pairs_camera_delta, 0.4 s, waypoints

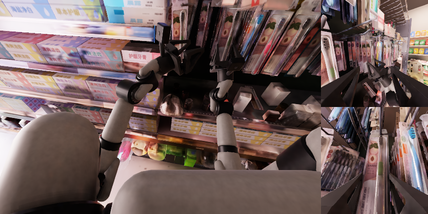R 252 -235 505, -4 -100 -6, 99 -4 -12, 56. L 108 -194 417, 86 -51 6, 43 65 -62, 70. Base. Camera 563, 0 -69 -72

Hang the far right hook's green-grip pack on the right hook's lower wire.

R: position x=-1 y=+0 z=-1 rotation rx=+0.1 ry=+0.0 rz=-0.2 grip=+15 | L: position x=-6 y=-8 z=+7 rotation rx=+0.1 ry=-5.1 rz=-4.8 grip=+1 | base forward=+0 left=+0 turn_left=+0.0
